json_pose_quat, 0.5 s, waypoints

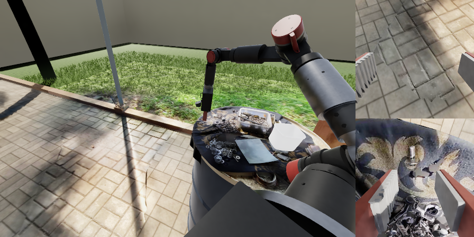R 515 -565 52, 0 0 -100, 63 -78 0, 33. L 548 406 -423, 74 3 -67, 1 -100 -3, 70. Base. Head -40 33. Camera 91 -31 483, 64 -53 -56, -64 -77 1
{"right": {"position": [0.515, -0.565, 0.052], "rotation": [0.001, 0.943, 0.332, 0.000], "gripper": 0.033}, "left": {"position": [0.548, 0.406, -0.423], "rotation": [0.016, -0.914, 0.004, -0.406], "gripper": 0.070}, "base": [0.000, 0.000, 0.000], "head": [-0.700, 0.577]}

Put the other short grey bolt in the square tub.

{"right": {"position": [0.520, -0.556, 0.048], "rotation": [-0.001, 0.932, 0.363, 0.004]}, "left": {"position": [0.547, 0.405, -0.424], "rotation": [0.016, -0.912, 0.003, -0.409]}, "head": [-0.696, 0.575]}
